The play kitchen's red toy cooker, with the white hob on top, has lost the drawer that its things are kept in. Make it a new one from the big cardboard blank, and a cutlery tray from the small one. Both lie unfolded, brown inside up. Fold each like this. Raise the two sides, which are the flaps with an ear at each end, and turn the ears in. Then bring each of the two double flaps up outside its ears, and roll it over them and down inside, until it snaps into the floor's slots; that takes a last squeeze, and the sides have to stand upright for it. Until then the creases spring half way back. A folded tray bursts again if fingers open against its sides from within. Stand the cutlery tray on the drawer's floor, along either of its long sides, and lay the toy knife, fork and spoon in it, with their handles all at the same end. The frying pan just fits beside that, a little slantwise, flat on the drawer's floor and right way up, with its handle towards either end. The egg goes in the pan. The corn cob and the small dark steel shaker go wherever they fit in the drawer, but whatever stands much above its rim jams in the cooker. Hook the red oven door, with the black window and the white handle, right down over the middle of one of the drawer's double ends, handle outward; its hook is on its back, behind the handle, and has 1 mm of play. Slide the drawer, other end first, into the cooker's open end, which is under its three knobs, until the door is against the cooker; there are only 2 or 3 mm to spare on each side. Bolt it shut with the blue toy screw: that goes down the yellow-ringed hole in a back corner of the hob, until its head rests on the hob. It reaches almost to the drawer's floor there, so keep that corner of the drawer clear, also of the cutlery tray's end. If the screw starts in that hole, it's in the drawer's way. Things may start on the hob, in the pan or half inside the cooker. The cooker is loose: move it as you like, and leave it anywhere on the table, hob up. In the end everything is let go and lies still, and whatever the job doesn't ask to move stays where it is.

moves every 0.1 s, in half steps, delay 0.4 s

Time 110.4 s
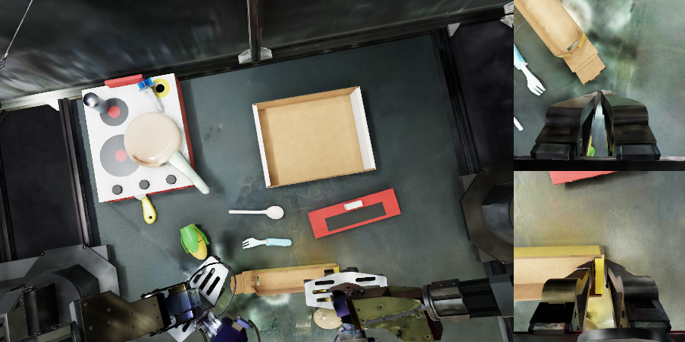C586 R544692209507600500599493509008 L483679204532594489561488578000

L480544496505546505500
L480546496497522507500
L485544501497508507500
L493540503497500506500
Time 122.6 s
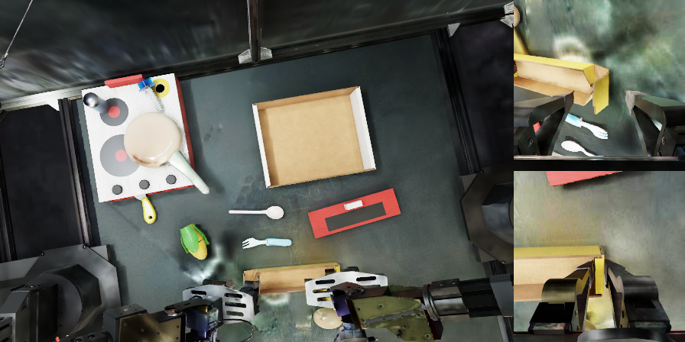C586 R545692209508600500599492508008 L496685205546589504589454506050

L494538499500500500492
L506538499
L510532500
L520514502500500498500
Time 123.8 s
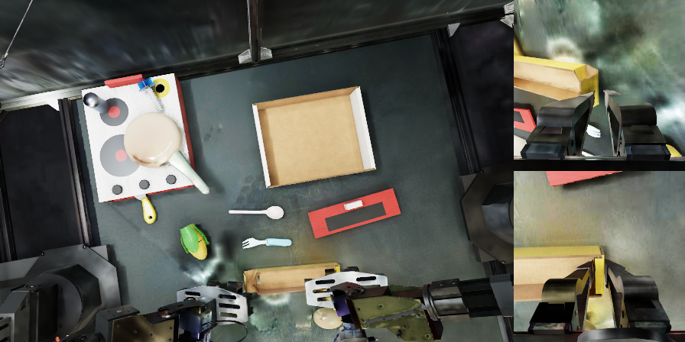C586 R545692209508600500599492508008 L494686204546589504589454506009

L528502503500500498506
L526500503
L526500505500502498500
L526500505500502500500
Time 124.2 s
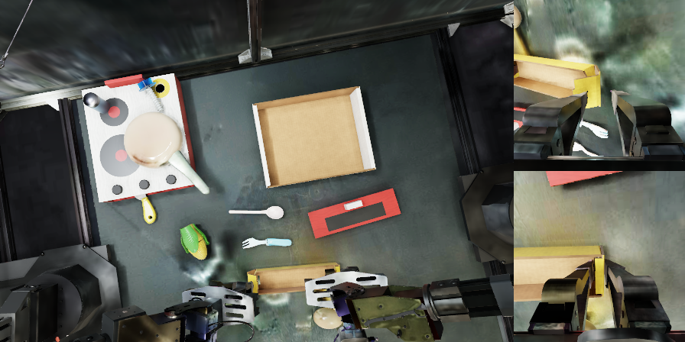C586 R545692209508600500599492508008 L496685204546589504589454506025

L526500505499500504500
L522498504
L515496505
L513494505
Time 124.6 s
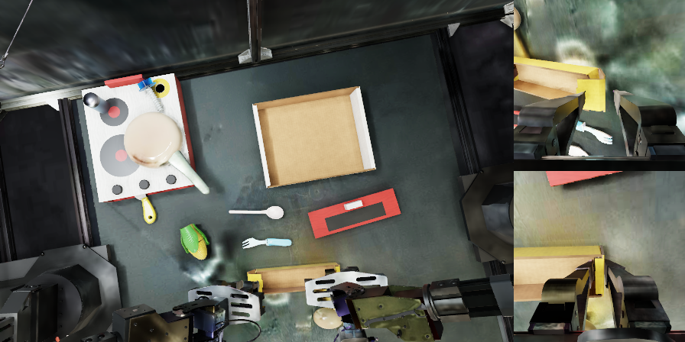C586 R545692209508600500599492508008 L499687204545589503589455505029

L511494504
L511494504
L511494504
L507494505
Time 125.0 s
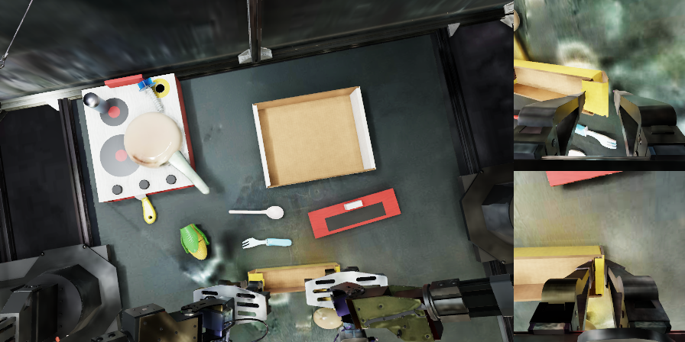C586 R545692209508600500599492508008 L500688204543590503590457506029

L505496505
L504498503
L504498501
L502498500
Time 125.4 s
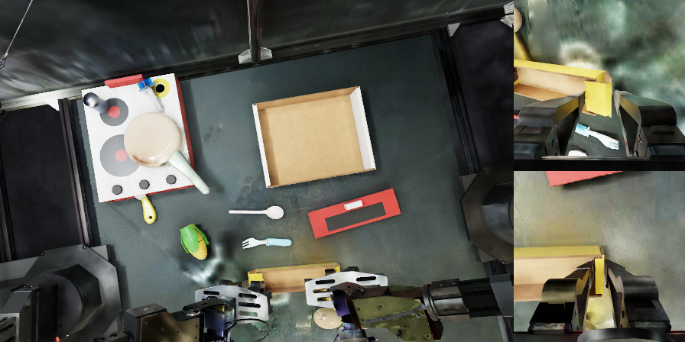C586 R545692209508600500599492508008 L501687204543590503590457505029

L504496501500500498494
L506496501500500498494
L506496501500500498494
L506498501
L504504501499500514500
L502508500499500528500
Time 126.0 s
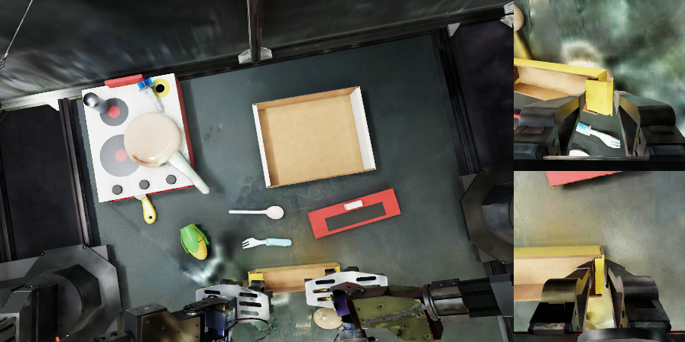C586 R545692209508600500599492508008 L502687205543590503590457505027

L498514500497498538494
L492516498496498542494
L492512498496500530500
L492512498496500530494
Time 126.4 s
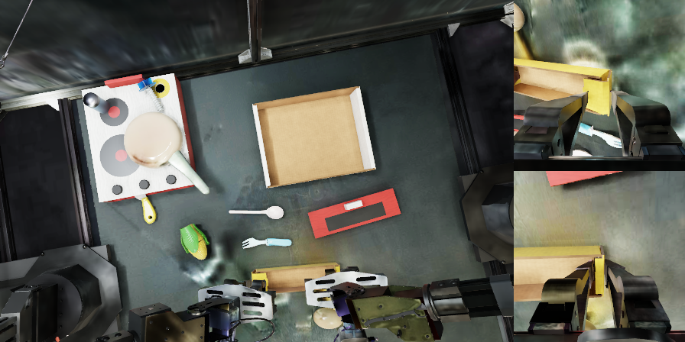C586 R545692209508600500599492508008 L503687205539592503592460505023

L490516498497500538495
L488512498497500534493
L490506498497500526495
L492502498499500514488
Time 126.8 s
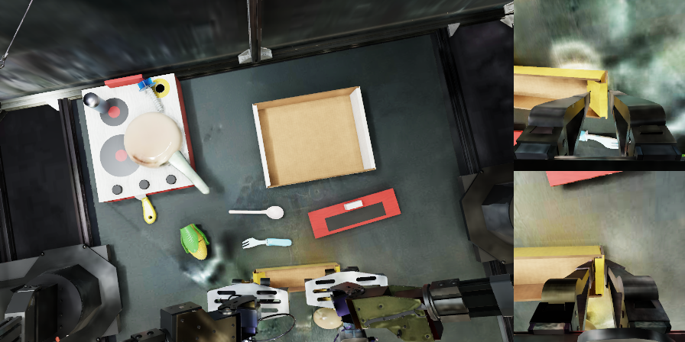C586 R545692209508600500599492508008 L503689205520598502598480506017

L492502498498500508490
L494500499499500504493
L494500499500500502493
L494500497500500502493
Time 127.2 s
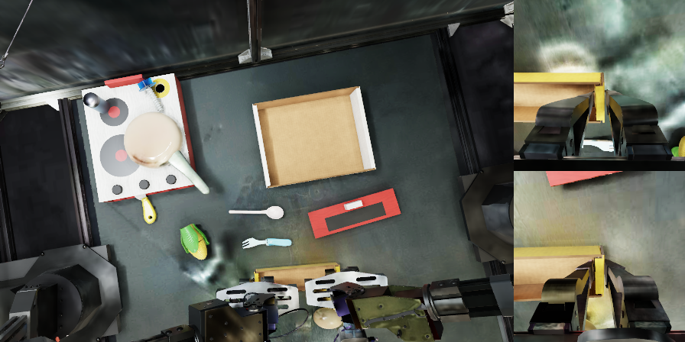C586 R545692209508600500599492508008 L502691205503600500600497507009

L494500497
L494500499
L494500499
L494500499
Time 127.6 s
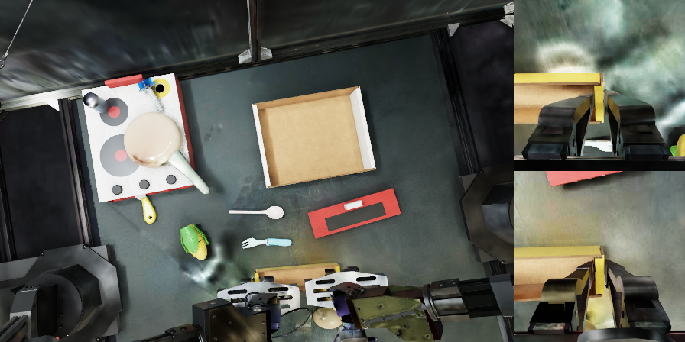C586 R545692209508600500599492508008 L502691205501600500600499507007

L496500499
L496500499
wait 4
R498500500500500502514
R498500500500500502510
R498500500500500502507
hold
hold
R496498497
R496482497
R496466497
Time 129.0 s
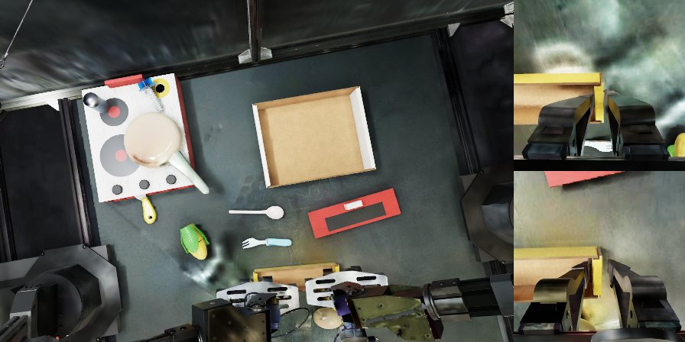C586 R545692209508600500599492508017 L501691205500600500600500507007

R496438497 L504492499
R493414497 L505484497
R493422495 L502484498
R499406496 L502448502
R506388499 L501410506
R520390510 L501420535
R535412519 L500452561
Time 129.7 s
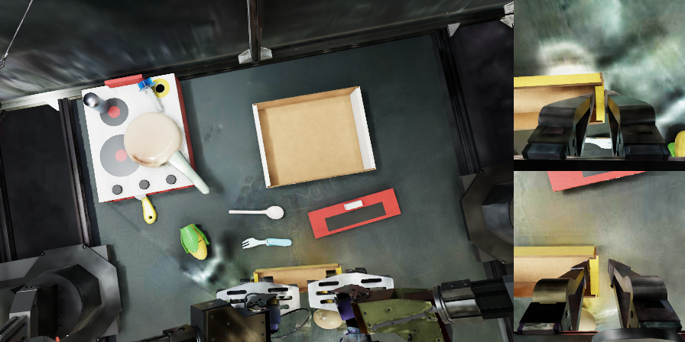C586 R546685210509600501599491508018 L502689205502600500600498507007

R544430523 L500476575499496506493
R556448527 L496490585498494508493
R566458525498494498500 L490502592500492508493
R574464527496492497500 L483514599500490512493
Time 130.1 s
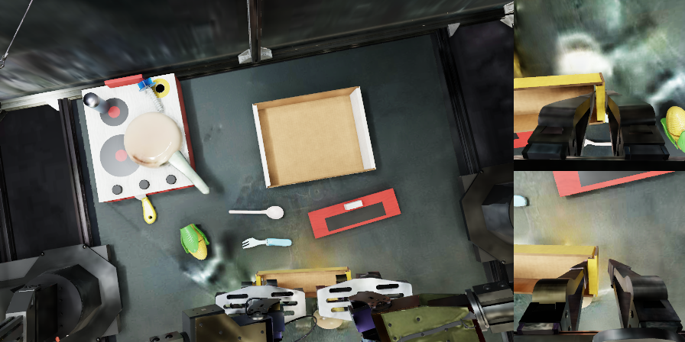C586 R547670212507600501599493507018 L504676208503600500600497505007

R583468524497492495500 L474520605499490516493
R590472521497492493507 L464526611499488518493
R592474518498490491500 L453534619497486524493
R579484501496488489500 L443540627497484528493
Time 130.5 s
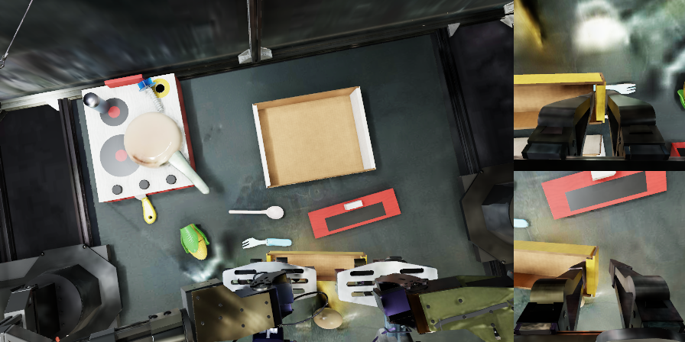C586 R553662220504600501600496504021 L509670219509600500600491504008

R562490485496488487500 L431546637496480530493
R552496473497488485500 L418548617496478532493
R547496468495488485500 L416546628496476532492
R547496466495488485500 L414544620498476530492
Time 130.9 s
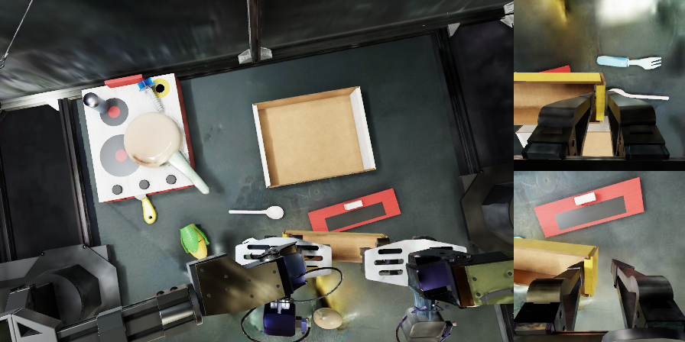C586 R560658229500600502600500503024 L516666229516599501599484501008

R545494466494488487500 L411544611499474528492
R544494462494486487500 L409544601499474528492
R542494461494486487500 L407544600499474528492
R542494461494486487500 L407544600501474529492
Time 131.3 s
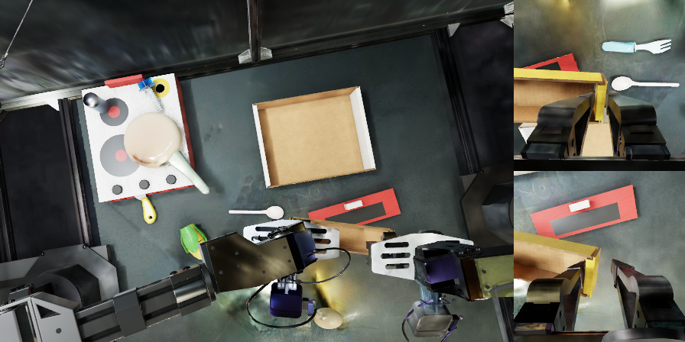C586 R562658231500600503600500502024 L518667235515599500599485498009

R542494461492486486500 L407544600501474529492
R542494461492488486500 L407544600501474529492
R542494461494488487500 L408544598501474529492
R542494461494488487500 L408544598501474529492
R542494459492488486500 L408544598501474529492
R542494459492488486500 L408544598501474529492
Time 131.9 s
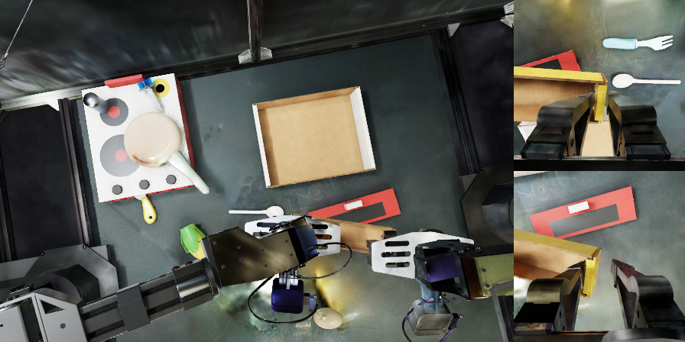C586 R562658231501600503600499502024 L519667236514599499599486498009

R542494461494488487500 L408544598501474529492
R542494461494488487500 L408544598501474529492
R500500500500500500500 L500500500500500500492
hold
R503500496 L494506511
R503500494 L491506513
R503500493 L489506512
R500500492498498498520 L489506512
R497500493498498498520 L489508512
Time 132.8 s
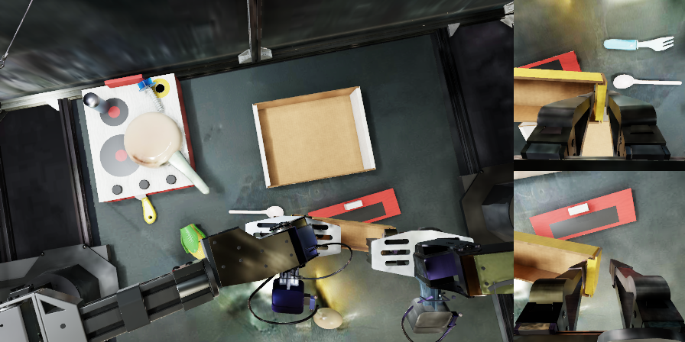C586 R562658232501600503600499502021 L519667235515599499599485499008

R495500493498498500512 L493506513
R493498493 L501502504
R493480493 L500502502500492508492
R493466493 L500502500501484516492
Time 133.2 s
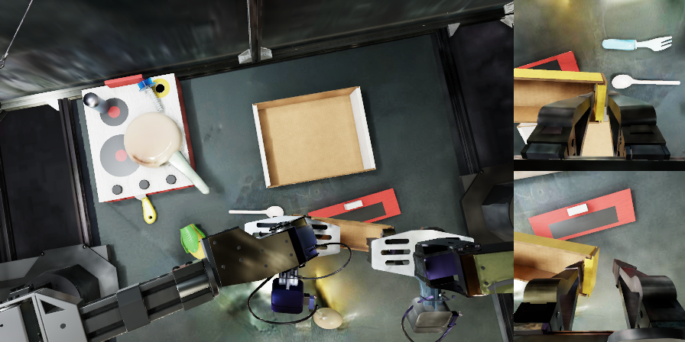C586 R562658232501600503600498502033 L518667236514599499599486499008

R491468492 L500498502502486513492
R492464490 L499498506502490511492
R492460490 L500498508500492508492
R492458490 L499498506500492508492
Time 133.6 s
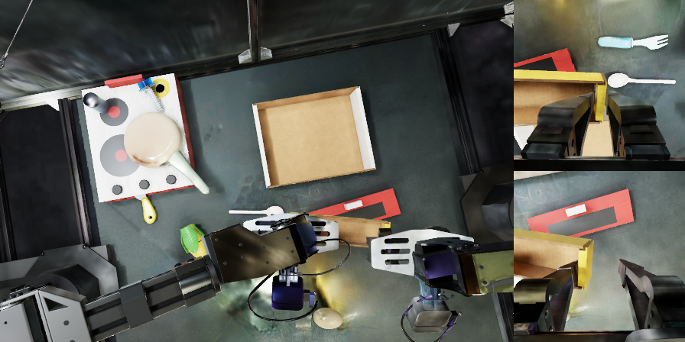C586 R562658232502600503600497501040 L517668236510599499599490502008

R492462488497496504500 L499498504501494506492
R490466490499496504500 L508492502502496502493
R490470490499496504500 L511492496
R490472490499496506500 L513490496502498500493
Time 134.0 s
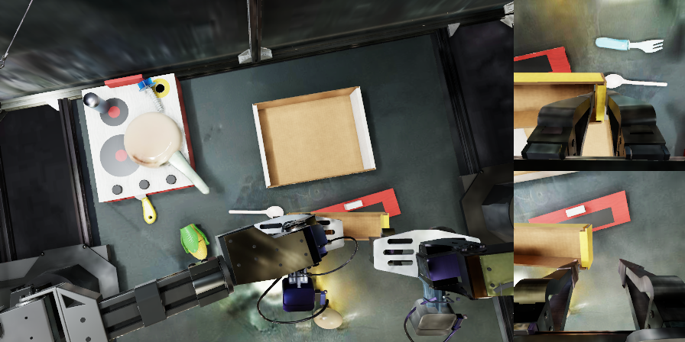C586 R563654233504600504600496501041 L516668237503600500600497508008

R489470492499496506500 L513490494502498500493
R489474492499496506500 L513490494
R489482492499496506500 L514490492
R489486492499496506500 L514488492
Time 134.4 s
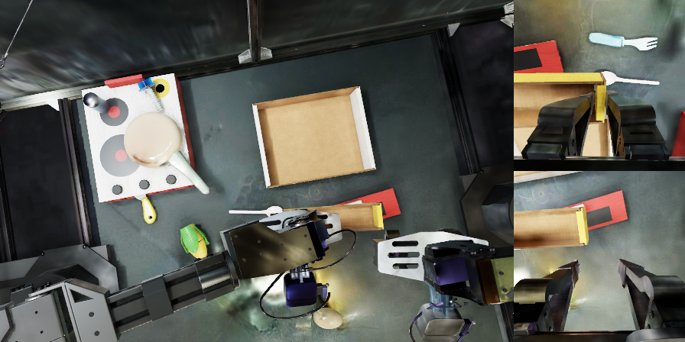C586 R563650232504600503600496501041 L515669238498600500599501513008

R489486492499496506500 L514490492
R489488492499496504500 L511490494
R489488492499496504500 L512492492
R493492495 L509494494
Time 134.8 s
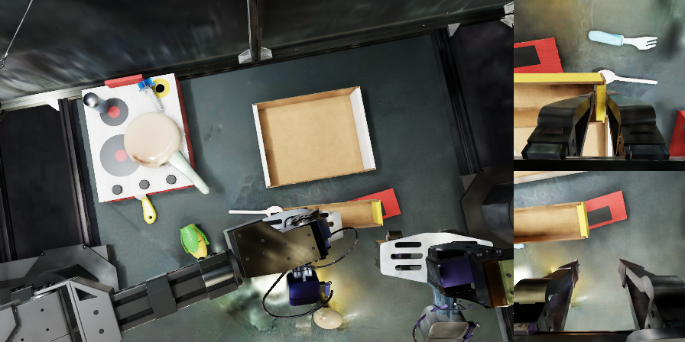C586 R563648232504600503600496501041 L515669238497600500599503514008

R496496497 L505496495
hold
hold
hold
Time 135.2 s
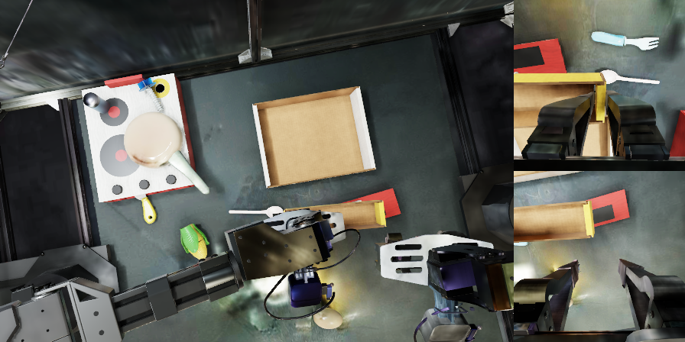C586 R562647232502600503600498502041 L516668238498600501599502514008

hold
hold
L496502530498498500493
L491504559498496502493
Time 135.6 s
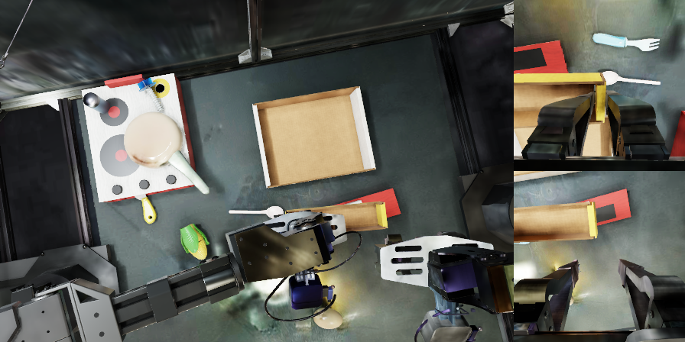C586 R561647231502600503600498503041 L517668237498600501599502513008

L484508582500494502493
L483506566500494502493
L486508564
L487506569500498502493
L484510582500496502493
L484508564500494502493
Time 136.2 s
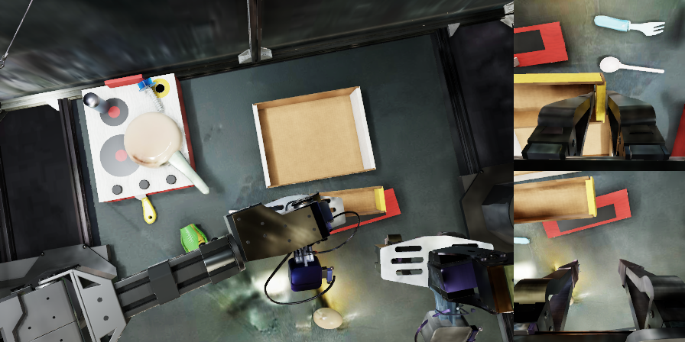C586 R561647231502600503600498503041 L516668245498600500599502515008

L484508564
L487506569498496502493
L484508581
L482508562
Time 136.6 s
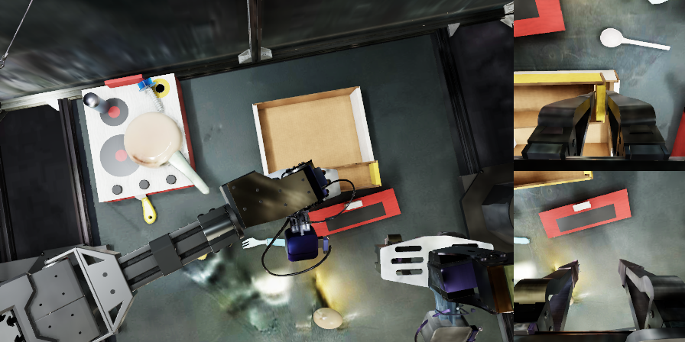C586 R561647231502600503600498503041 L514669256498600500598502517008

L482506564500496502493
L486506571500496502493
L484508581
L482506562500496502493
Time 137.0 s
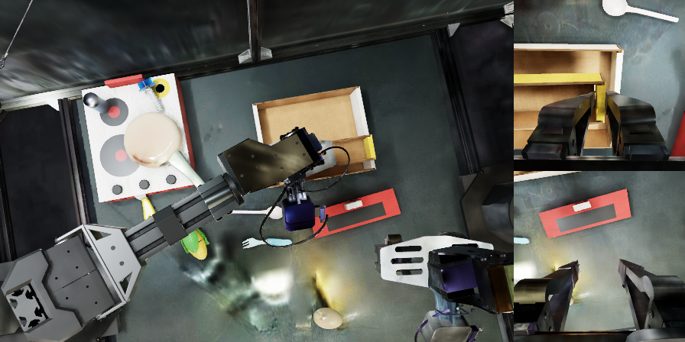C586 R561647231502600503600498503041 L512670268497600499598503519008

L480516559
L484530562
L482540570
L482542553
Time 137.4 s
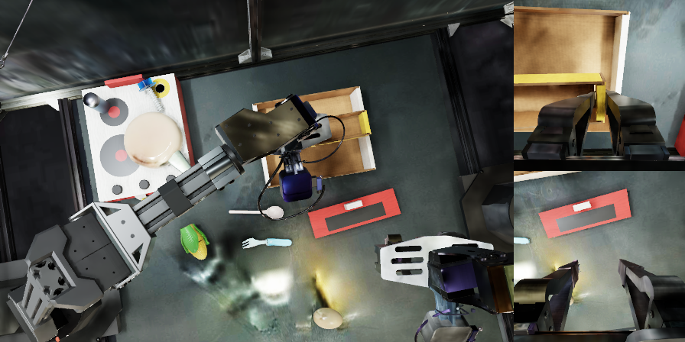C586 R561647231502600503600498503041 L511671279497600499598503521008

L486544532499498504493
L495544513
L497546507
L497548507
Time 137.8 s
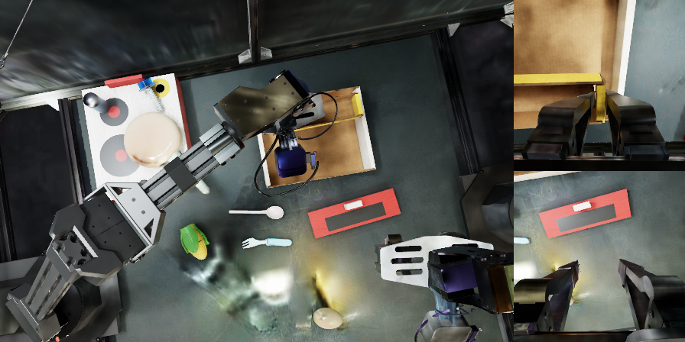C586 R561647231502600503600498503041 L509676288496600499598504522008

L493552505
L490540508499496504493
L492528511497494504493
L497518514497494504493
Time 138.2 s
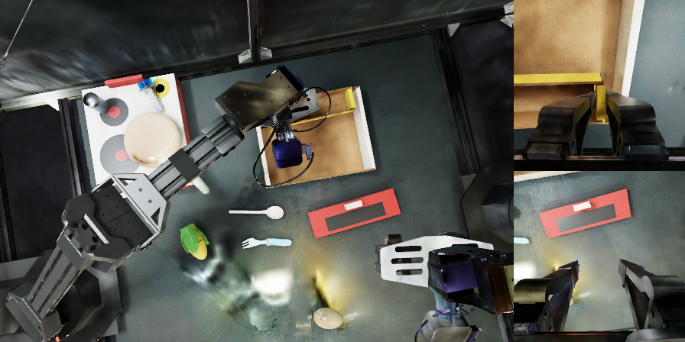C586 R561647231502600503600498503041 L508684291496600499597504523008

L503506517
L500506512
L494506509
L493506507500498500516
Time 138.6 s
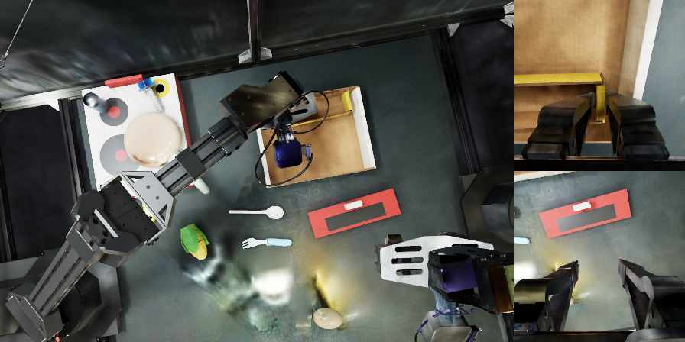C586 R561647231502600503600498503041 L509690292495600498597506523008

L493506507500498500516
L493504507500498500512
L489506504
L489506502
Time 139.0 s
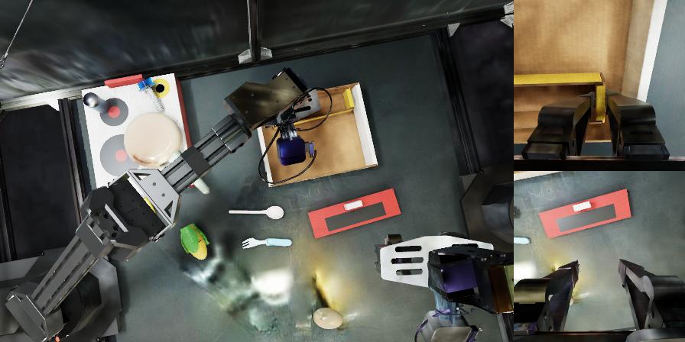C586 R561647231502600503600498503041 L510690293494600498597506524009

L494502501
hold
hold
hold
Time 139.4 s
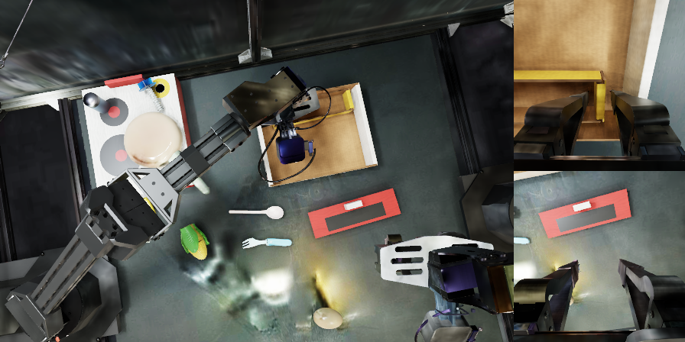C586 R561647231502600503600498503041 L510691294495600498597506525022

L500480500500500498500
L500464500501500494500
L500432498502500492500
L504398499504500489500
L490388478509492496520
L475390459514484503520
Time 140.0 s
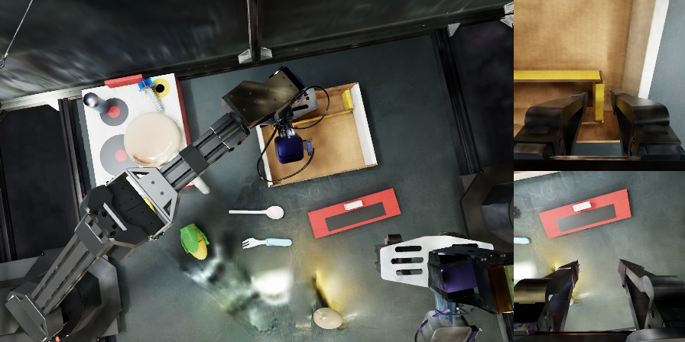C586 R561647231502600503600498503041 L509691294494600498597506525022

L464422442517480509511
L465454428517482509500
L463476426517484509500
L475484448513490507500
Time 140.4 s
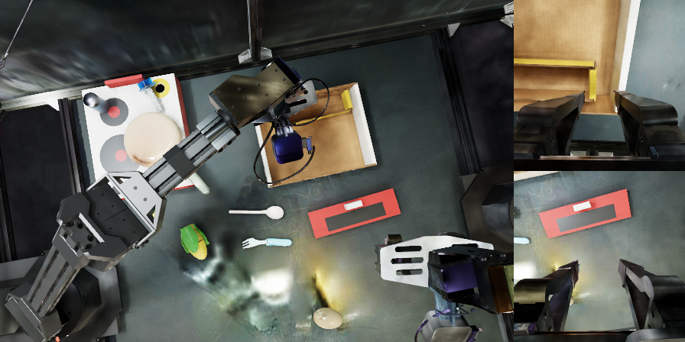C586 R561647231502600503600498503041 L506677292496600499595504530036

L473486452513490507500
L466486445515484509500
L460486433517482509500
L475488448513490507500
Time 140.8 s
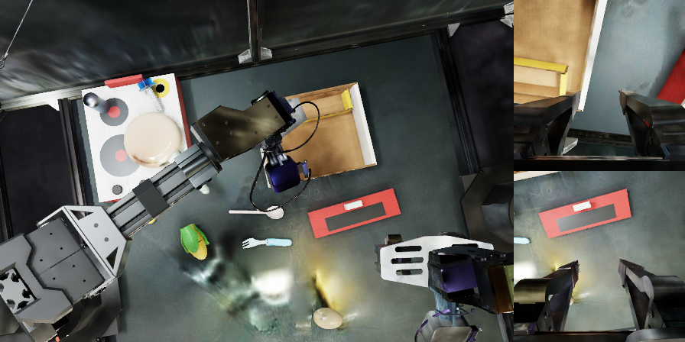C586 R561647231502600503600498503041 L499670281490599507590506543041

L475490448513492505500
L466490445517486507500
L461488439517484507500
L475492450513490507500
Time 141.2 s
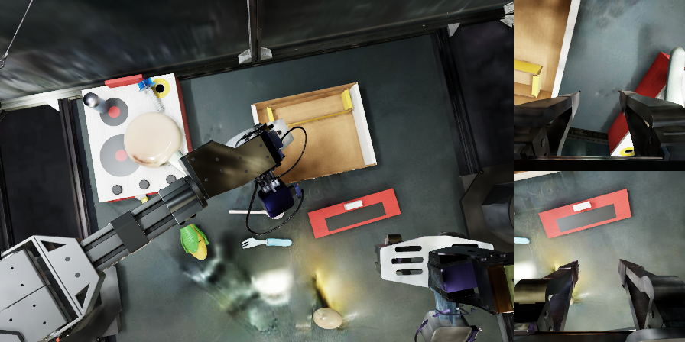C586 R561647231502600503600498503041 L492668271483598513584507554041

L479494459511494504500
L478496465511492504500
L480496468511494504500
L488496469509496504500
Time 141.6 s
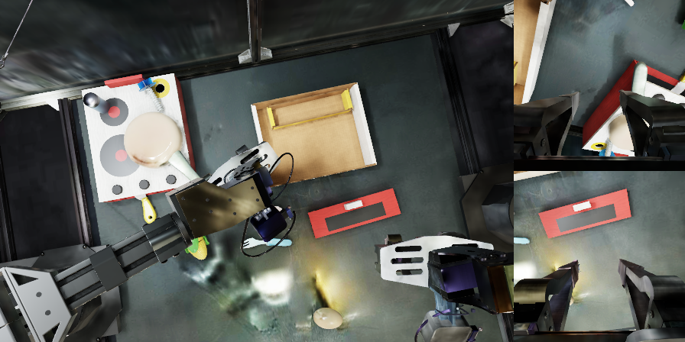C586 R561647231502600503600498503041 L486667262478596519578505563041

L488498475507498503500
L492500480506498503500
L493500484506498503500
L493498484506498503500
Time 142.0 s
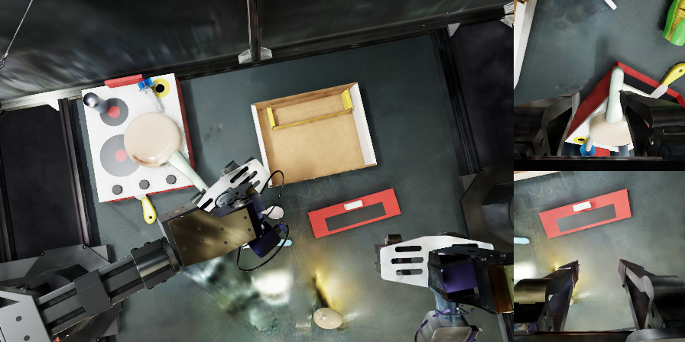C586 R561646231502600503600498503041 L481666256474594524573503568041

L495498483
L493500484504498503500
L498502489
L501500494
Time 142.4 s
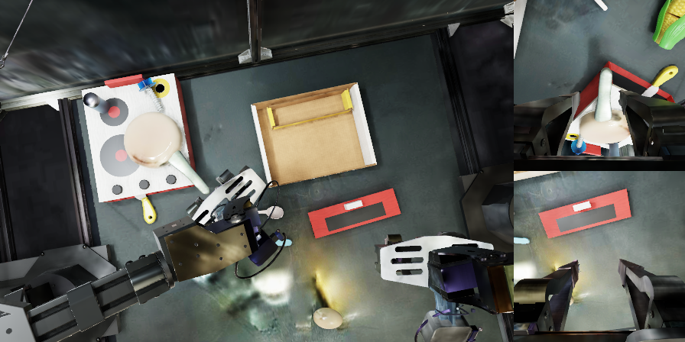C586 R561646231502600503600498503041 L479665253472593526571501570041

L501502496
L503502496
L505502497
L505500497
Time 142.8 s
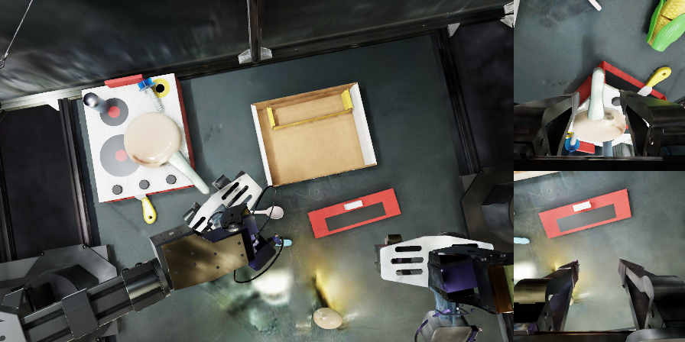C586 R561646231502600503600498503041 L478665251471592526569501572041

L504500499
hold
hold
hold
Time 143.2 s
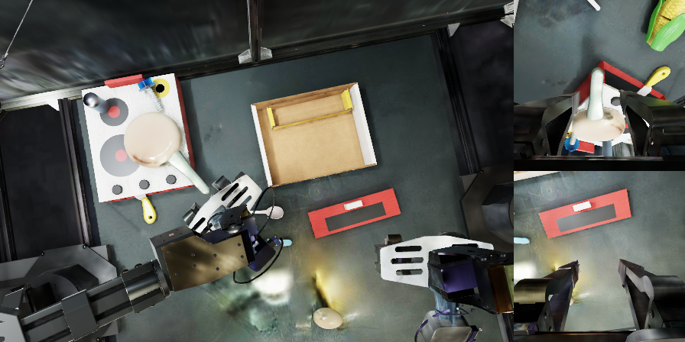C586 R561646231502600503600498503041 L478665250471592527570501572041

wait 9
L488526510
L474550519
L466558520500498502500
L466554520
L470552517
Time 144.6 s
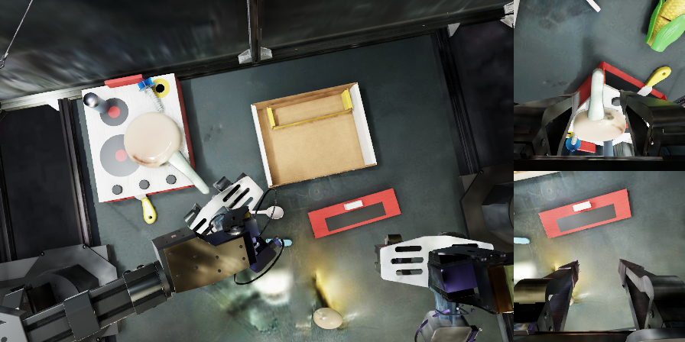C586 R561646231502600503600498503041 L478665250471592527570501571041

L475544512
L476538508
L481526504
L483520505
